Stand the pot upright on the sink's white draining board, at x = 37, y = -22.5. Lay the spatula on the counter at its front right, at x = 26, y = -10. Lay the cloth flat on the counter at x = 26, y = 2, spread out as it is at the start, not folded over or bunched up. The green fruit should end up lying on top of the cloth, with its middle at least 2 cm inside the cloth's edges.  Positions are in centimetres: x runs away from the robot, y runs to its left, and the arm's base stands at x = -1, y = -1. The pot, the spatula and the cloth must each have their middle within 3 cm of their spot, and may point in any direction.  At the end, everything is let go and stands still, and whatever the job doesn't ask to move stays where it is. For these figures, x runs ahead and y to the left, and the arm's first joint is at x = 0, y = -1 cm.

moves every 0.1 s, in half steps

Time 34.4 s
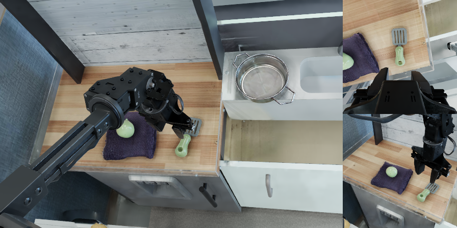C560 R461650317501600501409500541035

hold
hold
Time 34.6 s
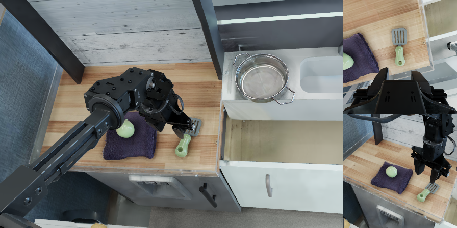C560 R461650317501600501409500541035

hold
hold
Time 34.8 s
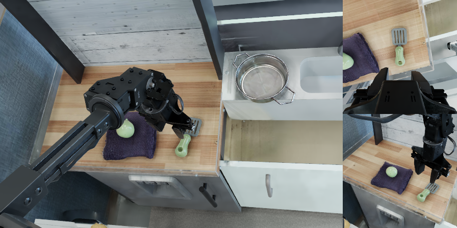C560 R461650317501600501409500541035

hold
hold
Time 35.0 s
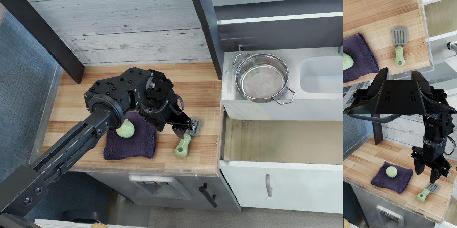C560 R461650317501600501409500541035

done
